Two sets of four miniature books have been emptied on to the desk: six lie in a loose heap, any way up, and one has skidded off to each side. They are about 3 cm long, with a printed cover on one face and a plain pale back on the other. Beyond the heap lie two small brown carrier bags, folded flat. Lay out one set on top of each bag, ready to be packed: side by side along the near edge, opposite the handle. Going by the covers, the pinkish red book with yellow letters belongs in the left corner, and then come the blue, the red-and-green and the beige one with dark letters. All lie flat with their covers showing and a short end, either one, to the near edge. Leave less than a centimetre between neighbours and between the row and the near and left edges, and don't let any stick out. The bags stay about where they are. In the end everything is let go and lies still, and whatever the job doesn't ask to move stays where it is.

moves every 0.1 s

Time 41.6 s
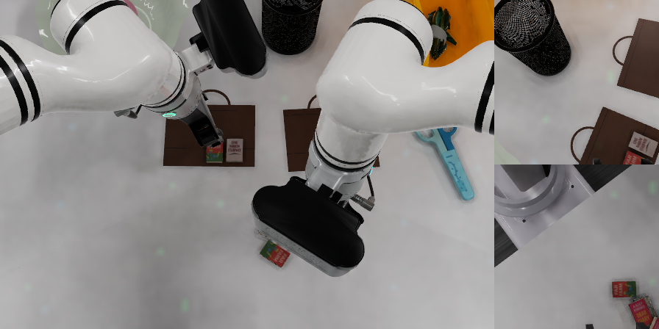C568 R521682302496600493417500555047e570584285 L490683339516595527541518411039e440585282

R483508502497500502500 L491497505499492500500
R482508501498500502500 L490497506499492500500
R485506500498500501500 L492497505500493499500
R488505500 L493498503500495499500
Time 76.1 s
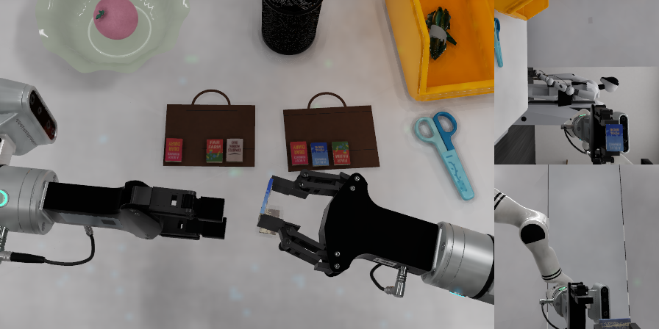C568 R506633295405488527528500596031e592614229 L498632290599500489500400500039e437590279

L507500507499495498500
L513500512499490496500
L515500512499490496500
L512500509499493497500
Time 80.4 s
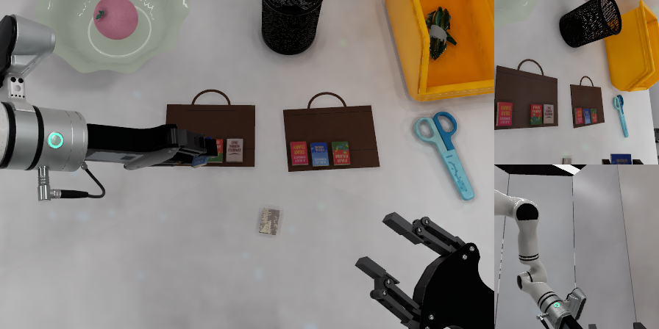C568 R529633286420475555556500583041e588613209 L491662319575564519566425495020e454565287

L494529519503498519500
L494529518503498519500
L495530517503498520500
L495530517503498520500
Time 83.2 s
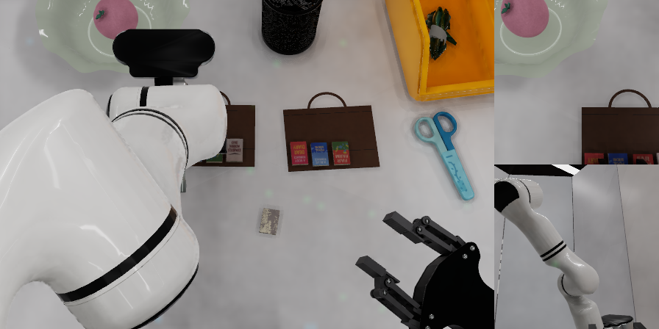C568 R530632286420475555557500582041e588613209 L485695334500594534600500499028e485574272

L500486500
L502485503500508500500
L503488502500516500500
L502490499500517500500e475475522
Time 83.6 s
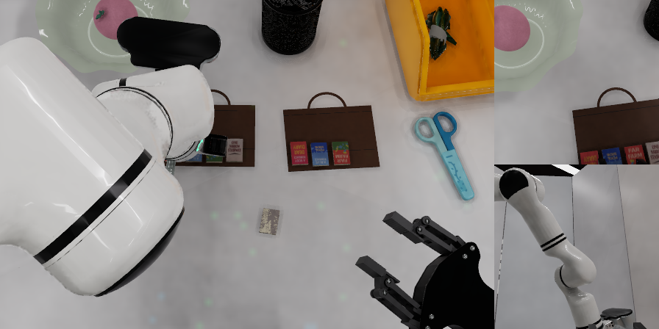C568 R530632286420475555557500582041e588613209 L487691332505595532598501482028e482567275

L503490498500517500500e473477521
L505489497501519500500
L505490495501518500500
L506493493500518500500
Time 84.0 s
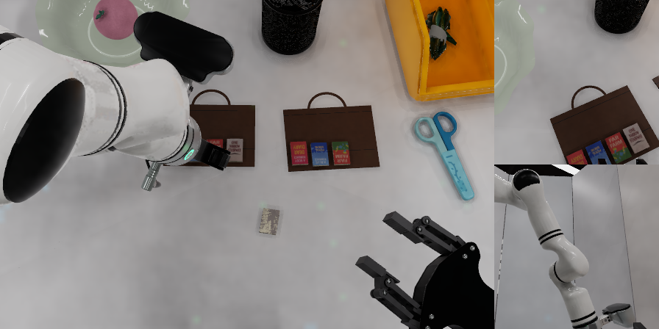C568 R530632286420475555557500582041e588613209 L489687329513595529589501455028e473560282

L506493493500519500500
L507494491499519500519
L507495491499518500519
L508496490499519500512
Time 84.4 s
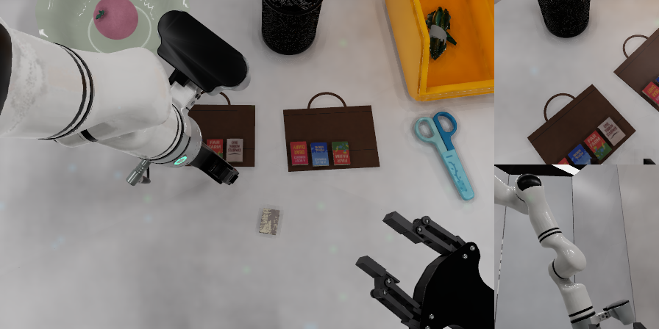C568 R530632286420475555557500582041e588613209 L493685325521595524573501431045e466558285

L508497488499519501500
L508497489499519501500
L509497489499519500500
L508498489500519500500
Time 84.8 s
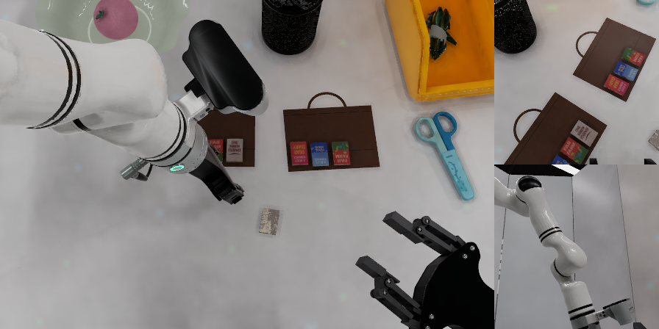C568 R530632286420475555557500582041e588613209 L496685320525595516550502413046e463557286

L507498489500519500500
L508499488499519500500
L508499489499519501500e507502498
L508501489499519501500e510504497
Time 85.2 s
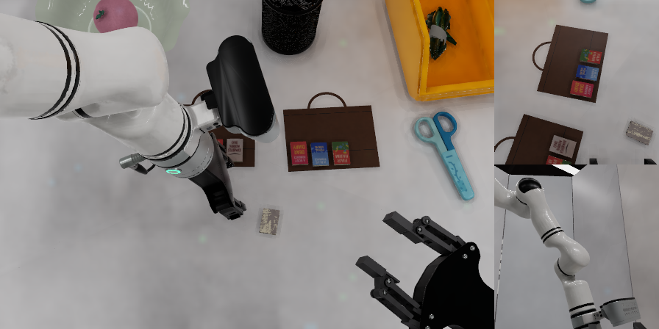C568 R530632286420475555557500582041e588613209 L499684316528596508523502403046e462558286

L509501489499516500500
L505501492499511500500
L504502494499511500500
L504503494499513501500
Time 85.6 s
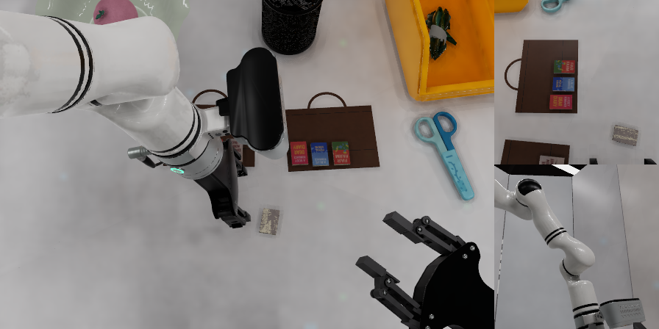C568 R530632286420475555557500582041e588613209 L501685313529596502504501400046e464560285

L504504492499513501500
L503505493499515501500
L502506495499517500500e508516496
L500505496499512500500e509512496
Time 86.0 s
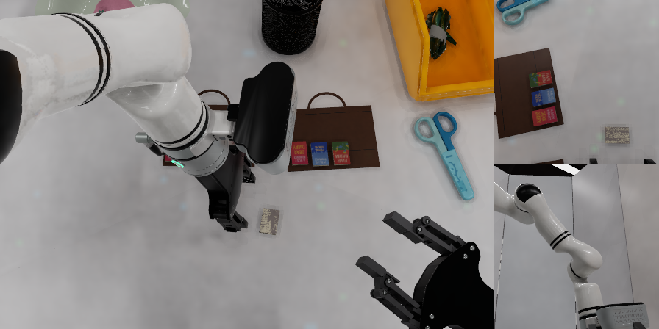C568 R530632286420475555557500582041e588613209 L502686312527596496482501402046e466565284

L502503495498503500500
L502501497
hold
hold
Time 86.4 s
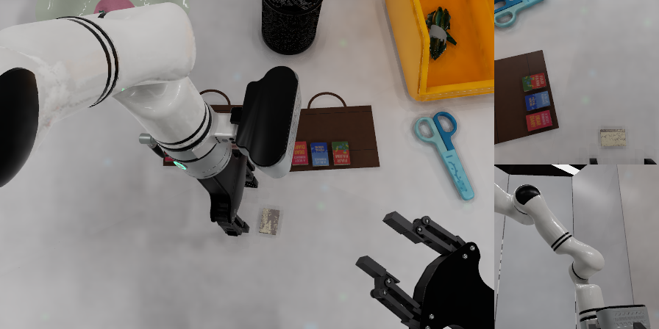C568 R530632286420475555557500582041e588613209 L502687311527596494481499402046e468567284

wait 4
L512506497500500500495
L524511495500500500495
L523516492
L515518493
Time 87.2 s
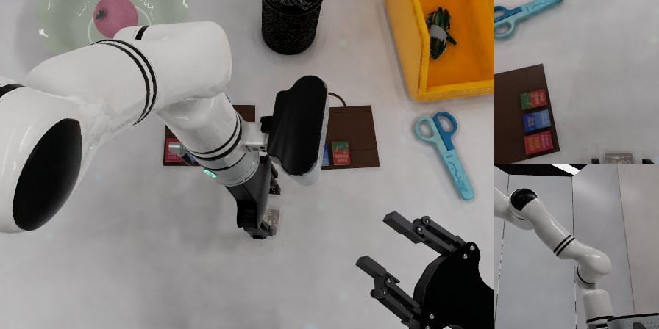C568 R530632286420475555557500582042e588613209 L510691310528596495482500402042e471573281

L506516495
L502513496
L500509498
L500507497
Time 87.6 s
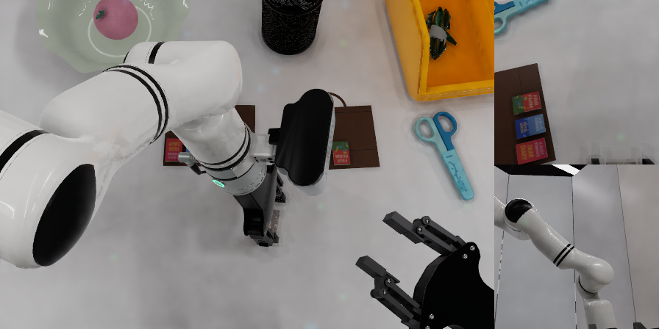C568 R530632286420475555557500582042e588613209 L512695309528596494481499402042e471579279

L499505498
L499503499
L499502500500500500482
L499502500501499500482
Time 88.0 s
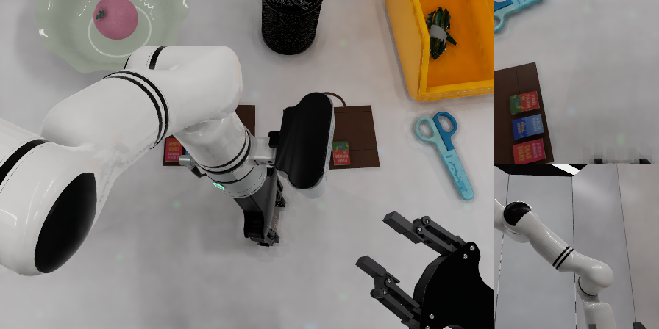C568 R530632286420475555557500582042e588613209 L512696309528596494482500402033e471581278

L499502500501499501489
L499501500500500501494
L499496500500501500494
L499491500500500500494
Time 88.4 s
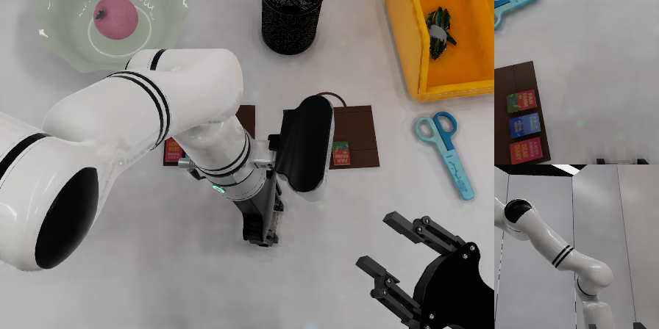C568 R530632286420475555557500582042e588613209 L511696308527596494482499402030e472578279

L500478502501500500504
L501469505
L501478507
L501491508
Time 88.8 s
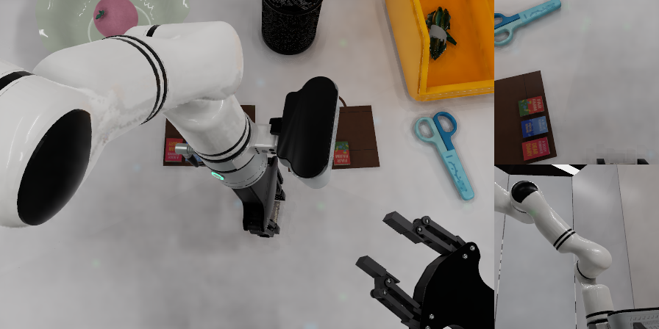C568 R530632286420475555557500582042e588613209 L511688309527596495482500402030e472568282

hold
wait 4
R501502502493496501500 L500495499501499492500
R501503503486492502500 L501491498503497484500
R501504504485491502500 L497484501504494481500
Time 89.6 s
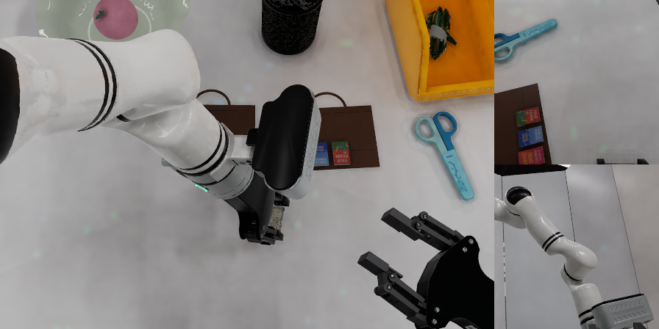C568 R530633287417480552550514585042e591612210 L513685306541591497481505402031e462565285

R500505504485491502500 L496480503504494481500
R498504504485490502500 L493477502504494481500
R496503504485490502500 L492474500504494482500
R494503503485491502500 L491474498503494482500
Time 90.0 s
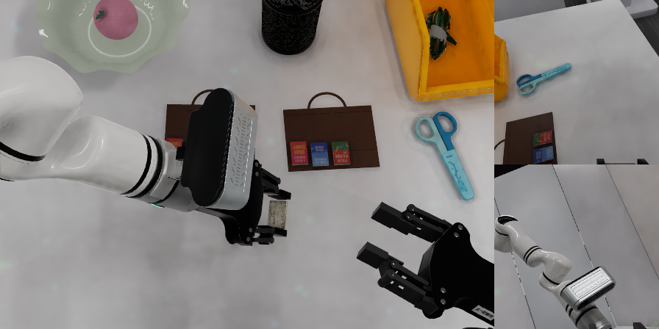C568 R528634289411487544537536586042e597609215 L513675305565576505489516402031e433567286

R493502502484491502500 L492474497503495481500
R492502502484491502500 L491475495503495482500
R492501502485491502500 L493474493503496482500
R491501501485490502500 L494474492503496481500
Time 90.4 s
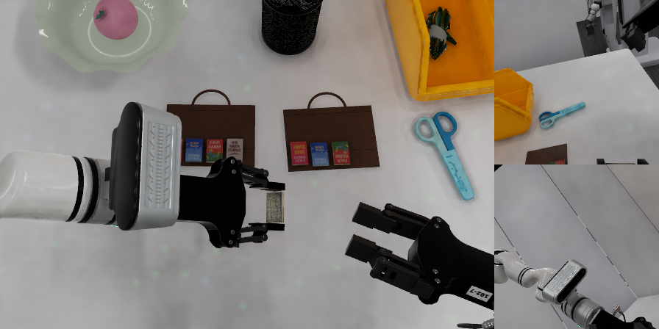C568 R525635289407492536526555579042e601607220 L511665303581558511498523403031e413576277

R491500501485490503500 L495475492503496481500
R492501501485491503500e503499521 L496474491502496481500
R492500500485490502500 L496474492503497481500
R492500499485490502500 L497474490503497481500
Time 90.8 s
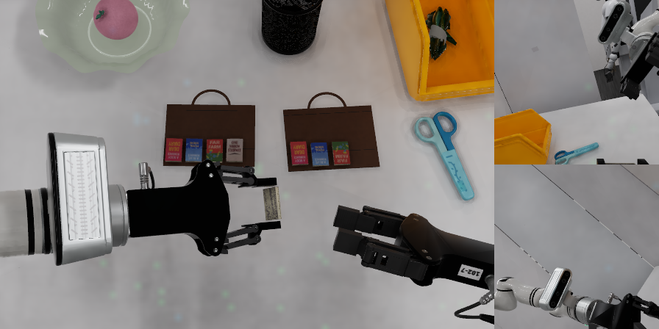C568 R521635289403495523511576564042e603606230 L509652300594529519511528404031e404587263

R492499500485490503500 L497473490503497480500
R493500500485491503500 L498473490503498480500e503522484
R493499500487491503500 L499474491503498482500e507520488
R495499499492494502500 L500482494501498488500
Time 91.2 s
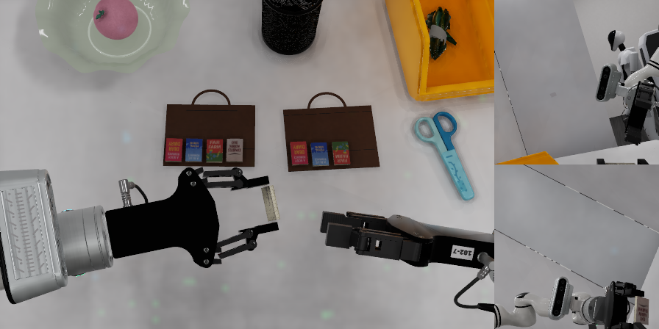C568 R519635289401494513502587549042e603606239 L508642297597506522520529406031e404595257

R495498499493495501500 L500486496501498490500
R497500499491495501500 L499485497502498489500
R497500500493495502500 L500486495502499489500
R497499500494496502500 L500489496502499491500
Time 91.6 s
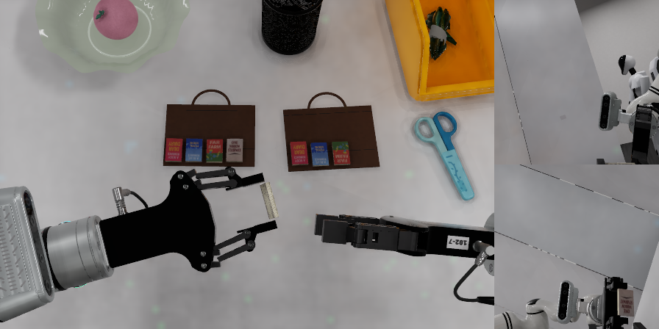C568 R518635289400493507496592538042e601605244 L507636296596490525527528408031e407601253

R497499499497497501500 L501493497501500495500
R498500499497497501500 L501494497501500495500
R498500499495497501500 L500494498501499494500
R497499499494497501500 L501494497501499494500
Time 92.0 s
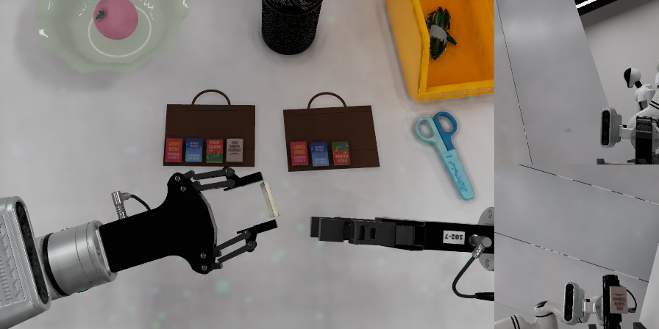C568 R517634289400492503493595532042e599606248 L507634295595482526530527408031e410604252

R498499499495497501500 L500493497501500494500
R498500500495496501500 L500493497501500493500
R497500500495496501500 L501493497501499493500
R497499499498498501500 L502496497500500496500
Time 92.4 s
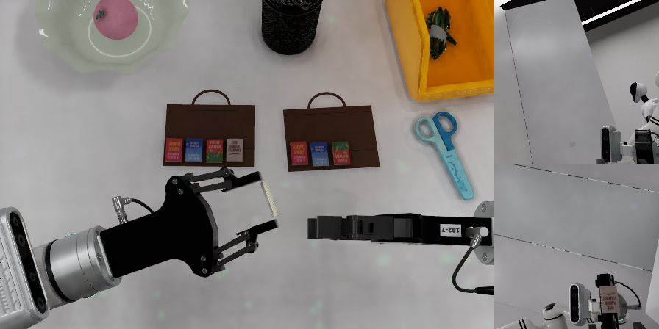C568 R517634289400491500491596525042e596606252 L507631294593474526533526409031e413608251

L501498499
hold
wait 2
R494498508500500498500
R489496515500501497500
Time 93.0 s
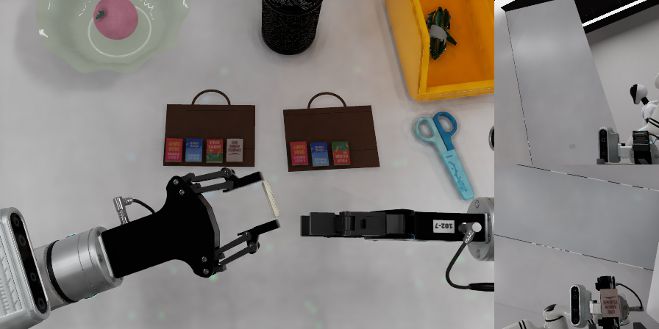C568 R514634291400492500492597524042e596606252 L507631294593474526533525409031e414608251

R490495517501502497500
R493497514
R493498509501501499491
R492499506500500499491
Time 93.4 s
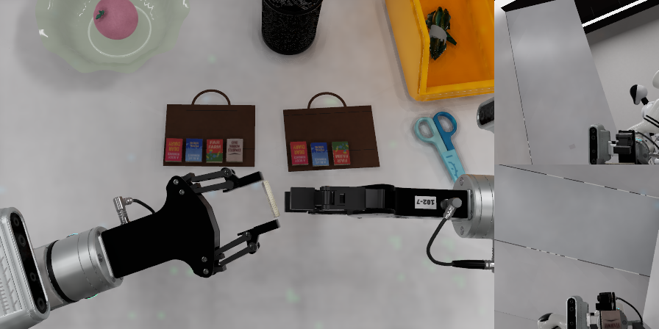C568 R511633295400494501494597525039e597605253 L507631294593474526533525409031e414608251

R492499503500500500493
R493499502
R494499501
R497500501
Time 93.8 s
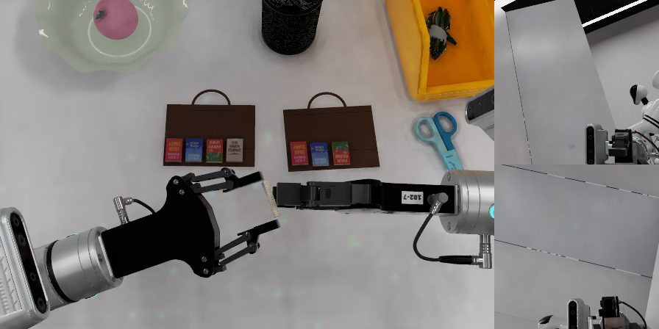C568 R509632296400493501494597525033e596605253 L507631294593474526533525409031e414608251

R497501501
R495501500
R495501499
R497501499500500500482
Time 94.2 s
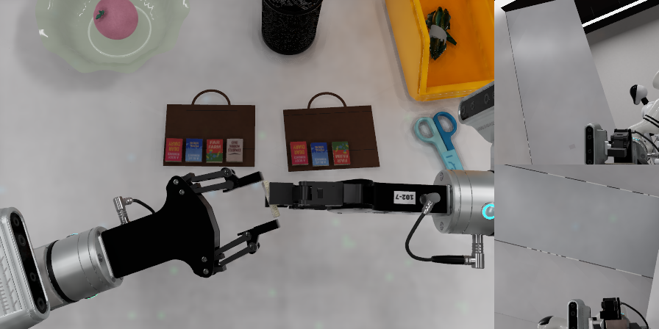C568 R507632296400493501494597525030e596605253 L507631294593474526533525409031e414608251

R499502500500500499482
R500501500500500499489
R501501500500500500495
R501501500500500500495
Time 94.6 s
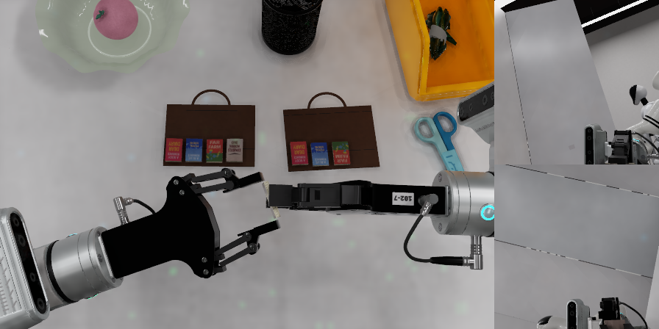C568 R507632295400494501494597525020e596605253 L507631294593474526532526409031e414608251

R500501500500500500495
R500500500500500500505
hold
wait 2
L500500500500500500514
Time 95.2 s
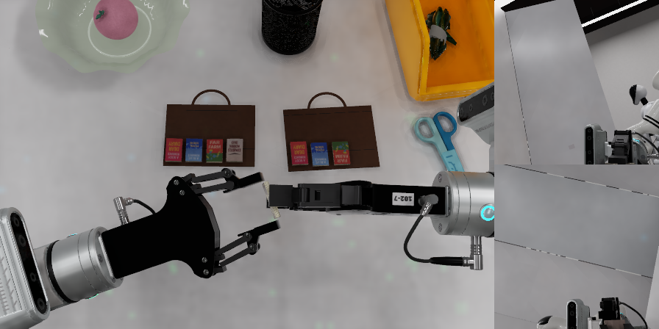C568 R507632295400493501494597525020e596605253 L507631294593474526532525409032e414608251

L500500500500500500511
L500500500500500500507
hold
hold
hold
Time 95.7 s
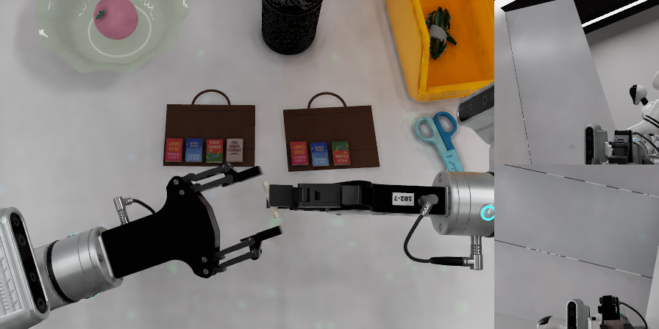C568 R507632295400493501494597525020e596605253 L507631294593474526533525409041e414608251

R507500502 L493501497500500500521
R513500505 L486501495500500500521
R516504510501502493500 L476502491500500500514
R516508512501504487500 L469502488
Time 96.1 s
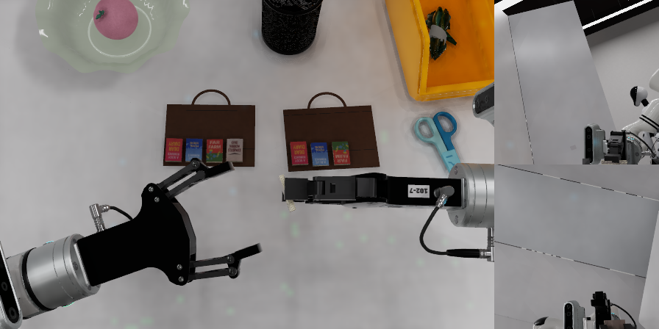C568 R511633298400499502500597526020e598603254 L500631292593473526533525409061e411607249

R515510510501504488500 L474502489
R514514511501504489500 L474501489
R513517513501504488500 L470501487
R514518514501504487500 L467502487
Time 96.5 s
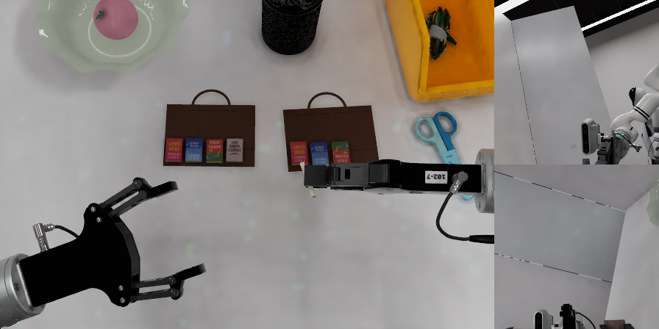C568 R515637302401513507515595526020e605598251 L490631288593473526533525409061e408606246

R515521516501504486500 L468502486
R516524518501505484500 L467502485
R512517513501503488500 L477501489
R512518514502503487500 L491500495
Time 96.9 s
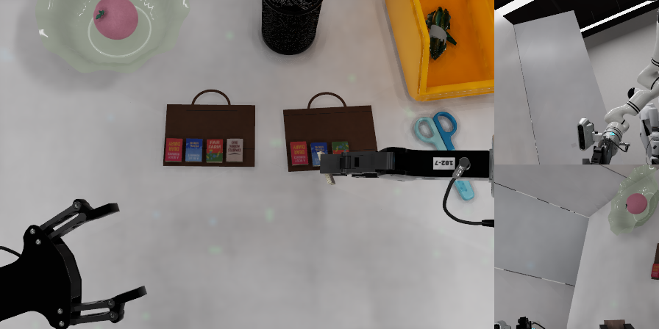C568 R521646308407534513536590526020e609592252 L478632284593473527533526409061e406606243

R514525518502505483500 L499500498
R510516513502503489500
R510517513502503489500e502495502
R512525517501505485500
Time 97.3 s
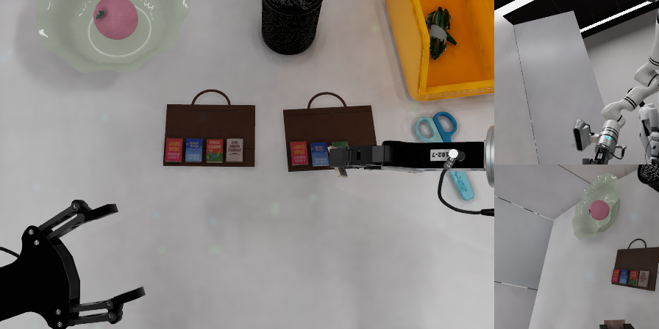C568 R526655314416551519554581524020e611588253 L478632283593473526533526409061e406606243

R509515513502503490500
R509516513502503489500
R512525517502504484500
R508515513503502489500
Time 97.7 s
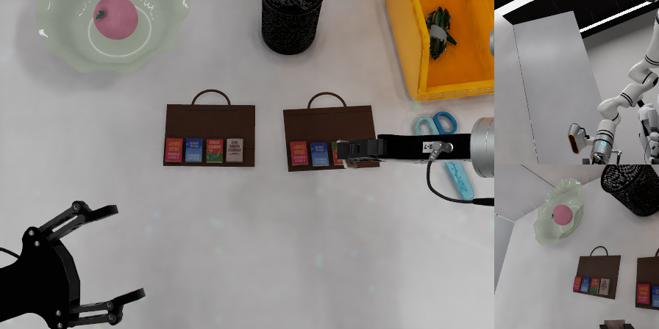C568 R529664320427564524569569522020e611583258 L478632283593473526533525409061e406606243

R508515514502503489500
R512525516501505484500
R512527520504504481500
R511526522504503482500
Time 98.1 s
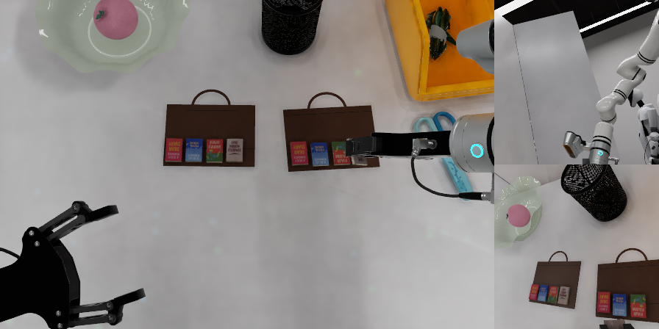C568 R535675325446579529584552516020e607576268 L478632283593473526533525409061e406606243

R504512515503501490500
R502512516504501489500
R507523513502503486500
R499512513504499490500e482503513
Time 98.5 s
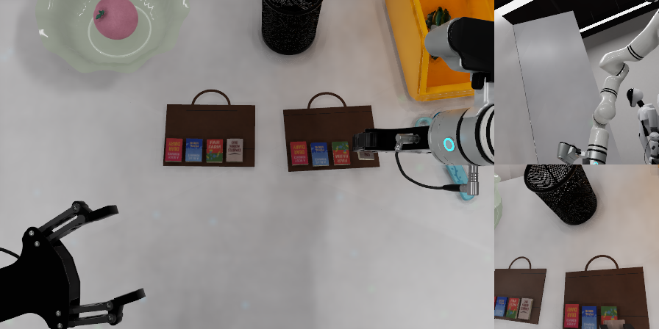C568 R538683330460586533592538511020e596570279 L478632283593473526533525409061e406606243

R499513509504499488500
R504519503503501485500
R503516507503501486500e493533493
R501514503502501487500e488530496
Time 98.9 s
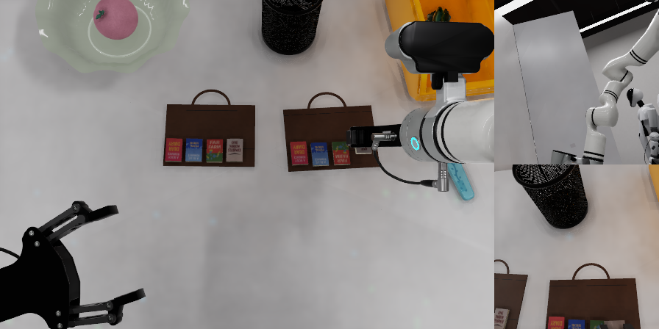C568 R539688334477590537597520511020e593579279 L478632283593473526533525409061e406606243

R503514499500504488500
R499511499500503489500
R498507501501502492500
R496505501501500495500e489514498
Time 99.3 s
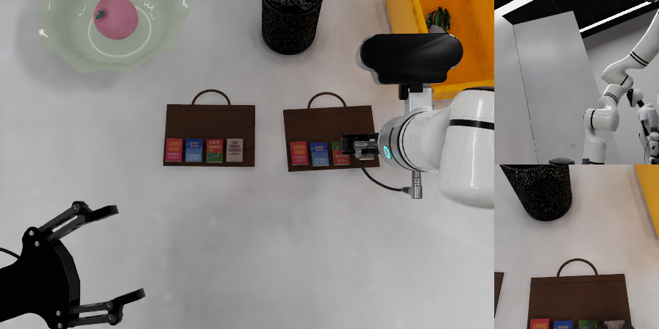C568 R540692334492592538600506507020e586585280 L478632283593473526533525409061e406606243

R498506501500501496500e491514497
R500506499500502497500
R499506498
R498505499
